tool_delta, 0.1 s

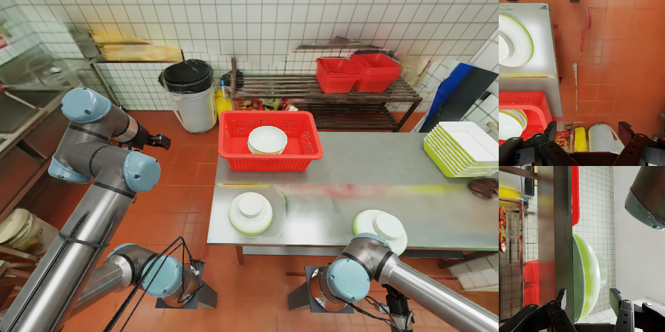R 617 943 183, 0 -42 91, 0 -91 -42, 65. L -344 501 494, 0 88 47, -100 -1 2, 88. Camera 932, 0 78 63, 100 1 0

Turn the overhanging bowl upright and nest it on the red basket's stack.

R501500504500500500501
